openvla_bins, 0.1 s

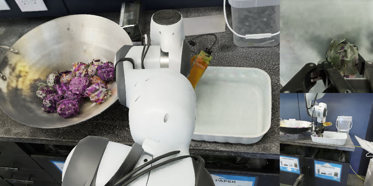R 97 7 1061, 10 55 83, -50 75 -43, 46. Camera 873, -21 -59 -78

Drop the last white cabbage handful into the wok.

128 128 128 128 128 128 14
